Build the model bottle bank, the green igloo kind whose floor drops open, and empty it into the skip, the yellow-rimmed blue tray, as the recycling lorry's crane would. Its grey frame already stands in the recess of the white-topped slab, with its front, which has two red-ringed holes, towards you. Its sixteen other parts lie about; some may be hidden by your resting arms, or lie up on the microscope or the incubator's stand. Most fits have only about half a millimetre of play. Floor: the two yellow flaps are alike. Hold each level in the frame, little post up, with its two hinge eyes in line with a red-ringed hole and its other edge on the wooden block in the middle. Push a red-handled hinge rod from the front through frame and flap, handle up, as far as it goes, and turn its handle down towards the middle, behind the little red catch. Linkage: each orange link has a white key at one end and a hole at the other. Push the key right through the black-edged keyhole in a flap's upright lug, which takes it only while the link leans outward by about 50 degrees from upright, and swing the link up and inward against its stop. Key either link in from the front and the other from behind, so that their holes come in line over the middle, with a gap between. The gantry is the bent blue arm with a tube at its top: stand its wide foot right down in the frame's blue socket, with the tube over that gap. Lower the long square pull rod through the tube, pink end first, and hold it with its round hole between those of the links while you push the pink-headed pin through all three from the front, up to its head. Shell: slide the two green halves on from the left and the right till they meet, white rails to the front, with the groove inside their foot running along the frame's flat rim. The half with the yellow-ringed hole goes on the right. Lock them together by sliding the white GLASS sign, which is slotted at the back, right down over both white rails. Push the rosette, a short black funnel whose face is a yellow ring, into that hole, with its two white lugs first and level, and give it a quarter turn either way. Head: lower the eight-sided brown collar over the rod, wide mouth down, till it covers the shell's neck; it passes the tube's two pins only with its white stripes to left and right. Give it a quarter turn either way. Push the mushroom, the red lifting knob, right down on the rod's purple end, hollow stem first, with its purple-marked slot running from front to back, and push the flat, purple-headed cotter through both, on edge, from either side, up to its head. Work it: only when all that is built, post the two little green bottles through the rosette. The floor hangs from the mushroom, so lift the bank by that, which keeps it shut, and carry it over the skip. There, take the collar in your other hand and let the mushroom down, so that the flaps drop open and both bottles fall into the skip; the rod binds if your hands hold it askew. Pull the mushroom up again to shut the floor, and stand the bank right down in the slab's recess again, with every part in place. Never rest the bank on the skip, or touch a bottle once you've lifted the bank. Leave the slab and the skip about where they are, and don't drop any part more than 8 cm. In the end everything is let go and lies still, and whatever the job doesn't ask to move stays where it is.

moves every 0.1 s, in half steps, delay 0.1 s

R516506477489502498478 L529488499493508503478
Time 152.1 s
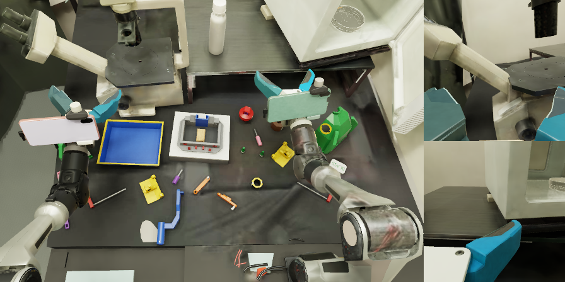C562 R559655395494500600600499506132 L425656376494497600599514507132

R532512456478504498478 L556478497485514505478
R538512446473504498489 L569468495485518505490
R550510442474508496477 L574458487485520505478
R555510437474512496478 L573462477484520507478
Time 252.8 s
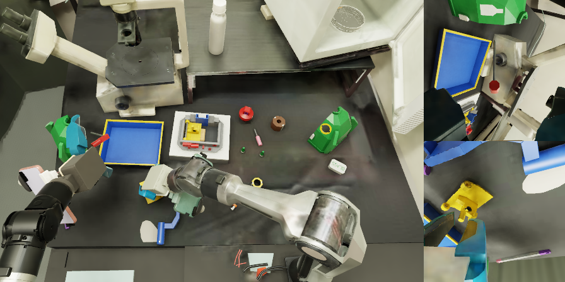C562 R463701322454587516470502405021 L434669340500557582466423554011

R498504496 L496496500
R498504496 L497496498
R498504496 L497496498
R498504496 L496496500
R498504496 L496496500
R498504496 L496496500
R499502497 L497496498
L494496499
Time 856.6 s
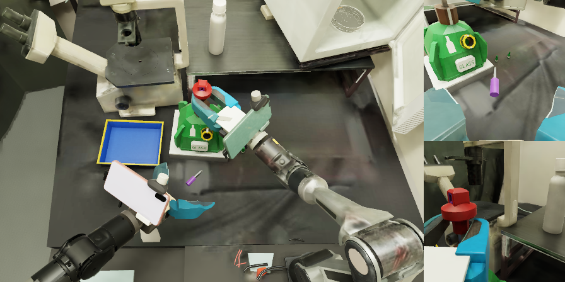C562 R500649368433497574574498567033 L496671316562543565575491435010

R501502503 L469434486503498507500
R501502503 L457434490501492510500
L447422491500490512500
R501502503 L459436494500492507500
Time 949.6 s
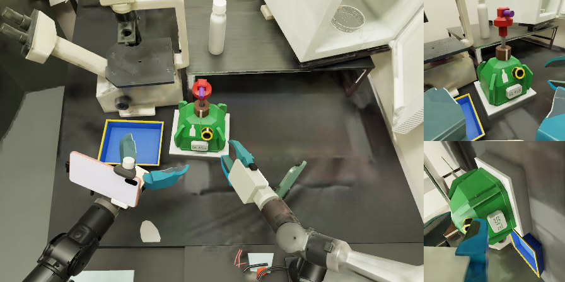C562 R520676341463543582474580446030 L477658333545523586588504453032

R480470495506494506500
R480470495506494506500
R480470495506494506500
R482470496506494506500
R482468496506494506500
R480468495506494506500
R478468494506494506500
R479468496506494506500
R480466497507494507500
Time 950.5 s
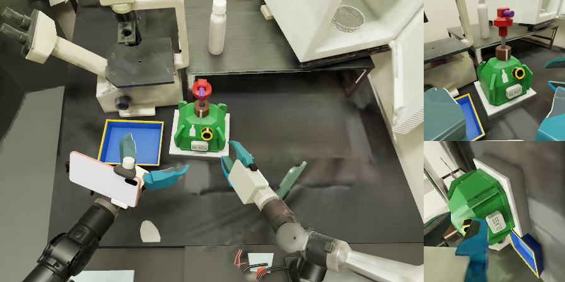C562 R521676340463544582474580446030 L478658333545523586588504453032

R480466497507494507500
R479466496507494507500
R479466496507494507500
R479466496507494507500
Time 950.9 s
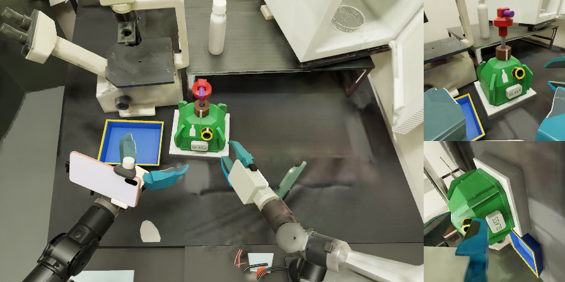C562 R521676340463544582474580446030 L478658333545523586588504453032

R480466497507494507500
R480468497506494506500
R480468497506494506500
R479468496506494506500
R479468496507494507500
R479468496507494507500
R479468496506494506500
R482468496506494506500
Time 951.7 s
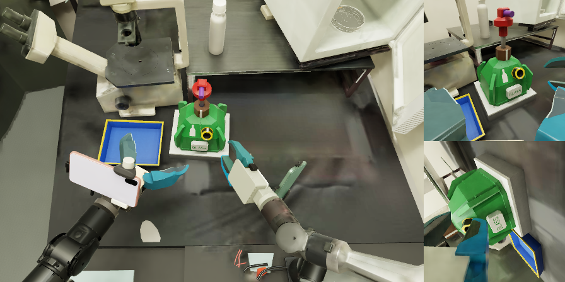C562 R521676341463543582474580446030 L478658333545523586588504453032

R482468496506494506500
R477468495506492506500
R477466495507492507500
R477466495507494507500
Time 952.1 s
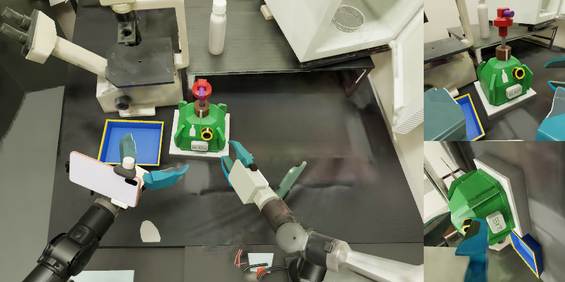C562 R521676341463544582474580446030 L478658333545523586588504453032

R477466495507494507500
R480468495506494506500
R482468496505494508500
R480468497505494508500
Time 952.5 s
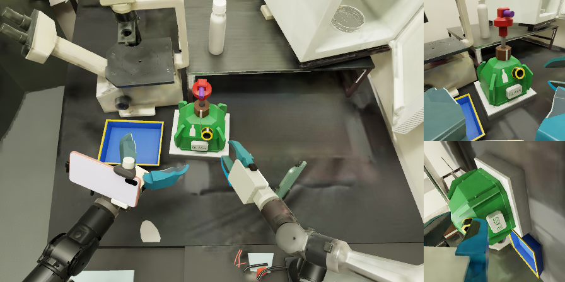C562 R521676341463543582474580446030 L478658333545523586588504453032

R477468495506494509500
R477466495506494509500
R477466495507494507500
R479466496506494506500
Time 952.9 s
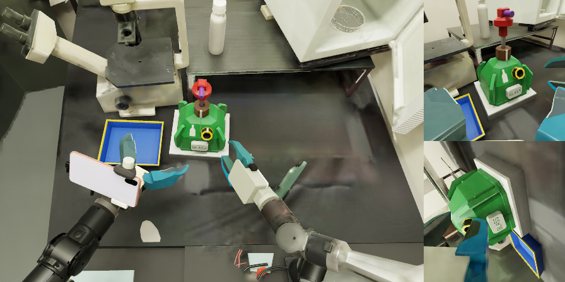C562 R521676341463543582474580446030 L478658333545523586588504453032

R480468497506494506500
R480468497506494506500
R477466495507492507500
R477466495507492507500
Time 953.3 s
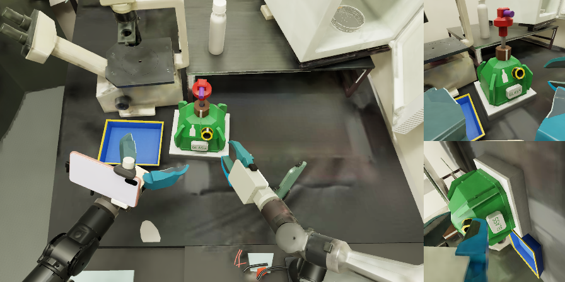C562 R521676340463544582474580446030 L478658333545523586588504453032

R477468495506492506500
R480468495505494508500
R480468495505494508500
R480468495505494508500
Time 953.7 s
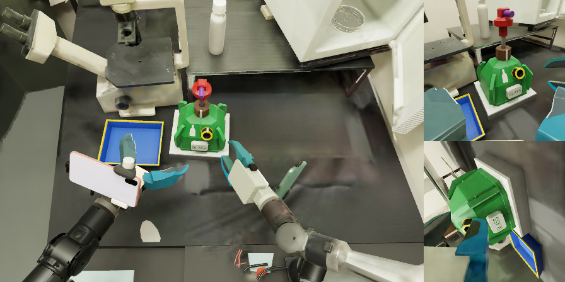C562 R521676341463543582474580446030 L478658333545523586588504453032

R477468495507492507500
R477466495507492507500
R477466495505494508500
R480470495505494508500
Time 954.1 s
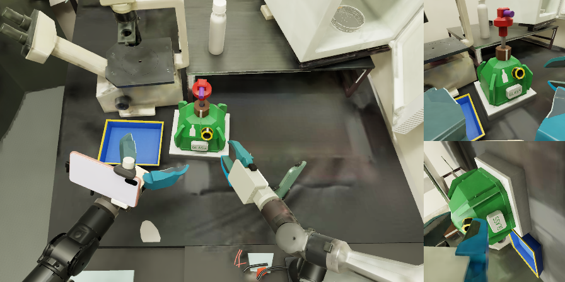C562 R520676341463543582475581446030 L478658333545523586588504453032

R480468495505494508500
R477466495505494508500
R477466495507492507500
R477466495507492507500
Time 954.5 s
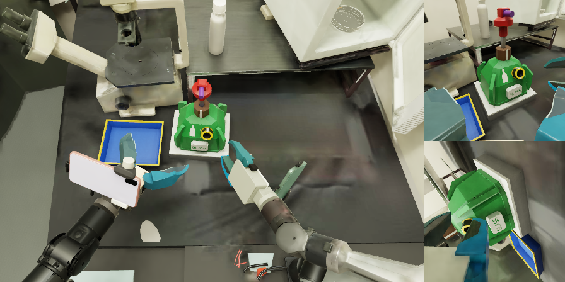C562 R521676341463544582474580446030 L478658333545523586588504453032

R477466495506492509500
R480468495505494508500
R480468495505494508500
R478468494505494508500
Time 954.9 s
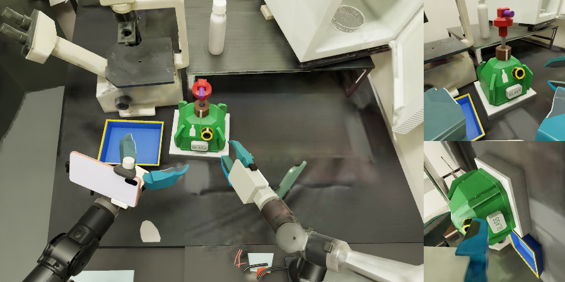C562 R521676341463543582474580446030 L478658333545523586588504453032

R477466495505492508500
R477466495507492507500
R475466494507492507500
R475464494507492507500
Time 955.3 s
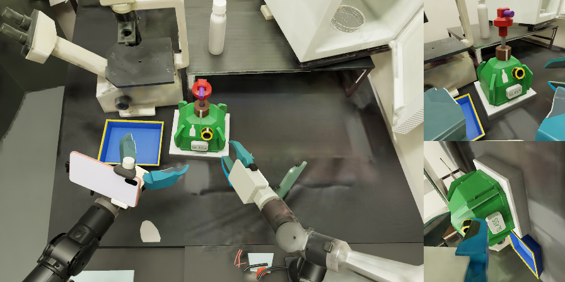C562 R521677341463544582474580446030 L478658333545523586588504453032

R478466494507494507500
R480466495506494509500
R480466497506494509500
R482468496505494508500
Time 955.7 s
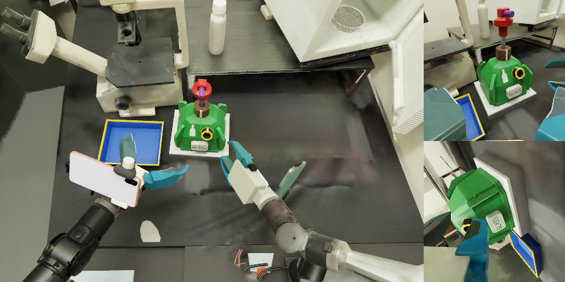C562 R520676340463543582475580446030 L478658333545523586588504453032

R480468495505494508500
R478468494505494508500
R478466494506494509500
R477466495507494507500
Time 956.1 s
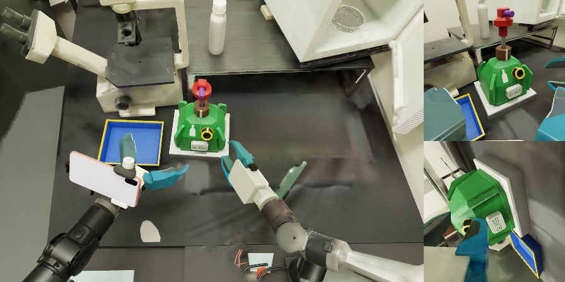C562 R521677341463544582474580446030 L478658333545523586588504453032

R479464496507494507500
R480466497507494507500
R480466497507494507500
R479466496507494507500
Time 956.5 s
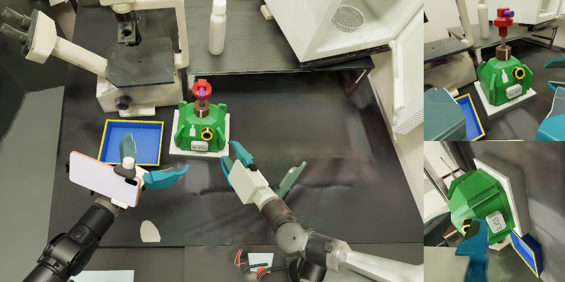C562 R520676340463544582474580446030 L478658333545523586588504453032

R479466496506494506500
R482468496506494506500
R480468497505494508500
R479466496506494509500
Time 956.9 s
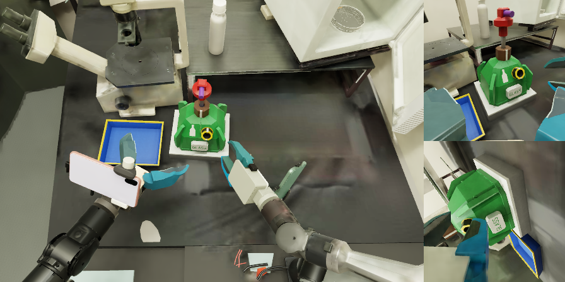C562 R521677340463544582474580446030 L478658333545523586588504453032

R477466495506494509500
R477464495506494509500
R477466495507492507500
R479466496507494507500
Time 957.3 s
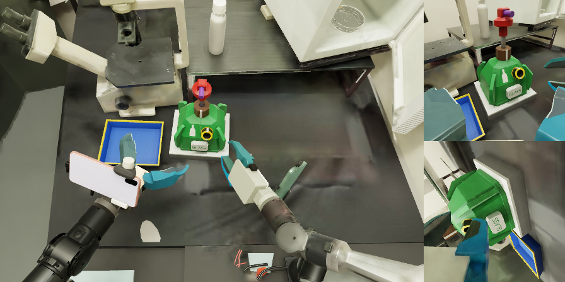C562 R521677341463544582474580446030 L478658333545523586588504453032

R479466496507494507500
R479466496506494506500
R480466497506494506500
R479466496507494507500
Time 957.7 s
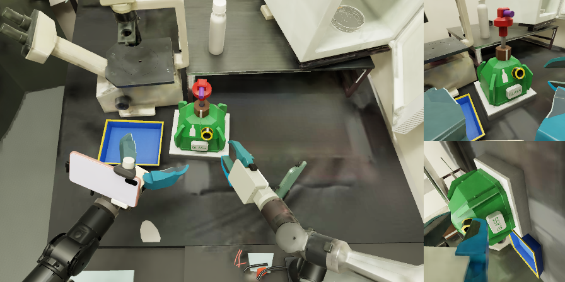C562 R521676341463544582474580446030 L478658333545523586588504453032

R477466495506492509500
R477464495506494509500
R477466495507494507500
R478466494506494506500
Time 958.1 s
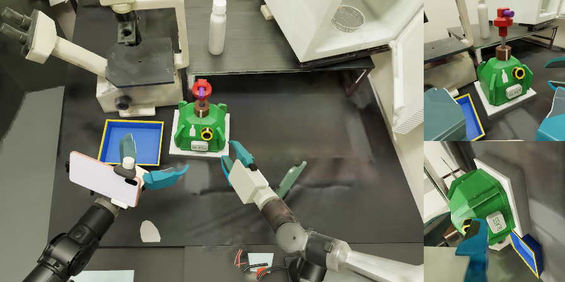C562 R521676341463543582474580446030 L478658333545523586588504453032

R482468496505494508500
R480468497505494508500
R477464495506494509500
R477464495507492507500
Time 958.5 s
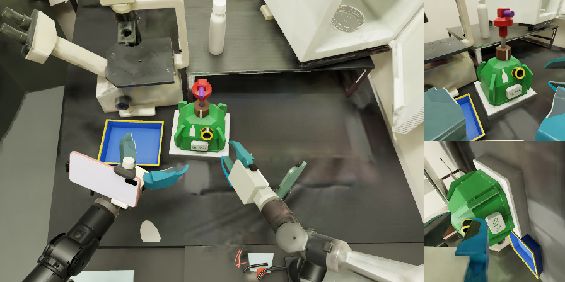C562 R521677340463544582474580446030 L478658333545523586588504453032

R477464495507492507500
R477464495506494509500
R477464495506494509500
R477464495506492509500
R479464496506494509500
R477464495506494509500
R489468495506494509500 L506486520506502501500
R502472497506494509500 L513472541514502504500
R512474496507494507500 L526464542517508499500
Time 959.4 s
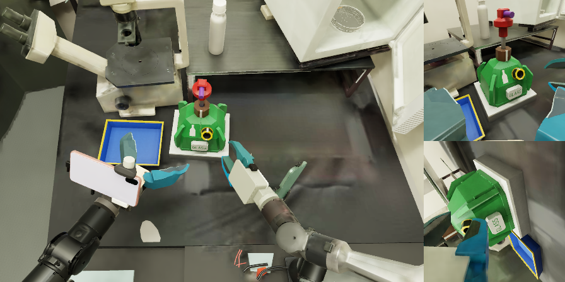C562 R522677341464544582475580446030 L478658335545522586588505452032

R513476494507492507500 L535464535516514493500
R513476494507492507500 L549476516507522485500
R511476493507492507500 L560482502503528480500
R511476493507492507500 L567486501496532476500
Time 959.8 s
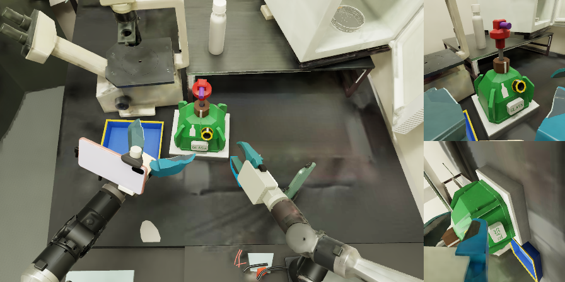C562 R528678341464544582474580446030 L483655340552516584584506447032

R512476496507492507500 L570486508491534476500
R500472496507492507500 L559480534497532482500
R488470493507490507500 L547476553503526488500
R483468494507490504500 L533474560507520493500
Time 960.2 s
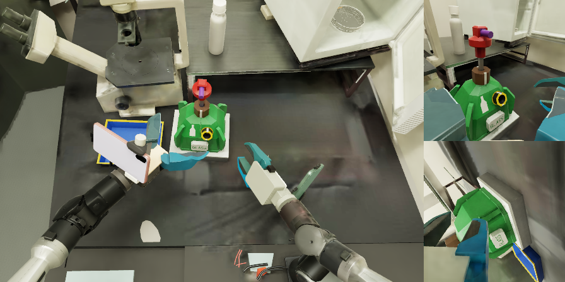C562 R532680341463544582473580446030 L493654344567511574574495433032

R483468497507492504500 L519480542505512496500
R482468496509494505500 L510486537506508499500
R480464497509494505500 L505490534507506500500
R484464499509496505500 L504492535507504500500
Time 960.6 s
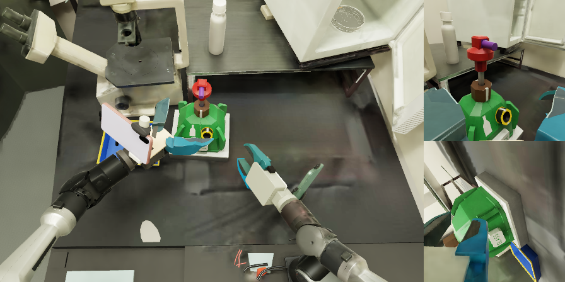C562 R532680340462544581474579445030 L497651352572507569569495428032

R486464501510496504500 L502492532509504501500
R484464499510494504500 L500492526508502502500
R486462501511494505500 L501490522506502501500
R484462499511494505500 L499492521506502501500
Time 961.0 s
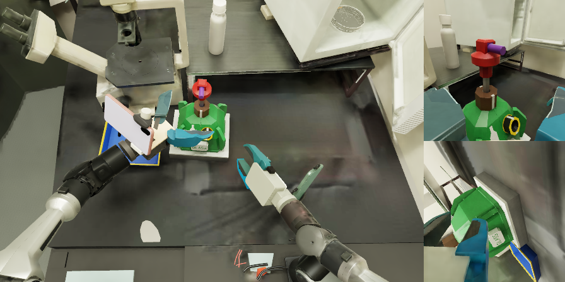C562 R532680340462545581474579445030 L498651357574505567567497426032

R484462499510496506500 L500494519
R487466499509496505500 L500494519506502501500
R488464500510496504500 L499494516
R486464501510496504500 L499494509
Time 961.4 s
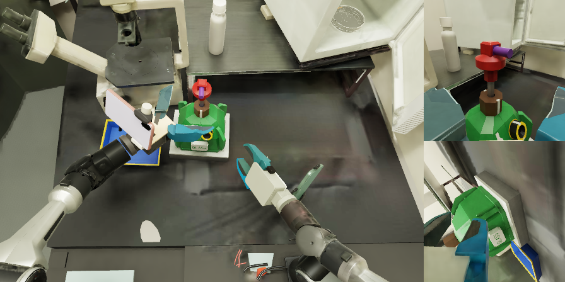C562 R532680340462544581473579445030 L498650360575504567567499425032

R484464499510494504500 L498496503
R486462501510494504500 L499496502
R484462499509494505500 L499496502
R482464498509494505500 L499496502
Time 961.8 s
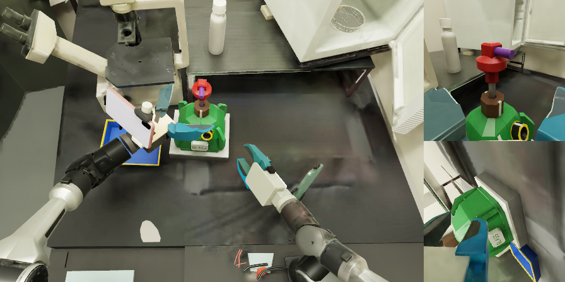C562 R532680340463545581474579445030 L498650361575503566566499425032

R482462498510494506500 L499496502
R481460500510494506500 L499496502
R482462498510494506500 L496496502
R484462499509494505500 L496496502
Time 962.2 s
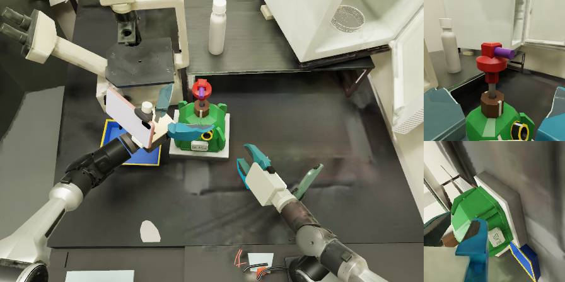C562 R532680340462544581474579445030 L498650361575503566566499425032

R486464501509496505500 L499496502
R484464499509496505500 L499496502
R484462499510494504500 L499496502
R486462501511494505500 L496496502
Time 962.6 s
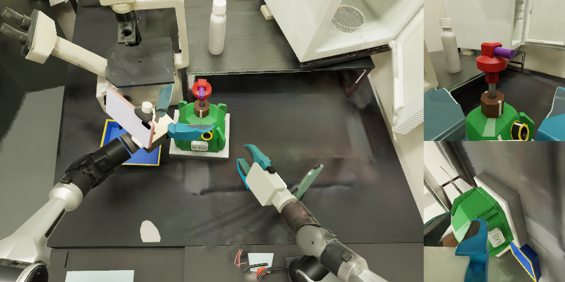C562 R532681340463545581473579444030 L498650361575503566566499425032

R483460501511494505500 L496496502
R500500500500500500500 L500500500
R500500500
R497492501
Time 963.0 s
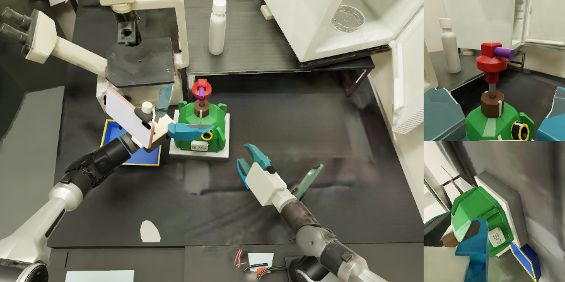C562 R533681340463545581473579444030 L498650361575503566566500425032

R490480501506496501500 L496500502
R487476502508494502500 L496500502
R487474502508496502500
R488482500505496503500
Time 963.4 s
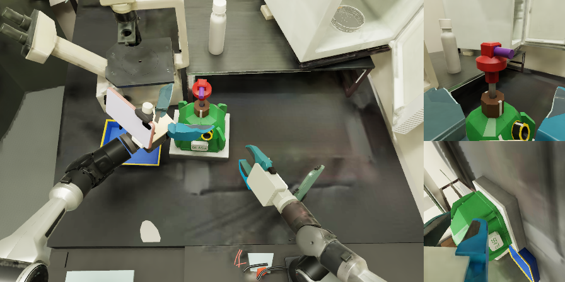C562 R534682340464546581473578444030 L498650361575503566566501425032

R494494499500498500500
R498498499500500500500
R494492499
R491486499
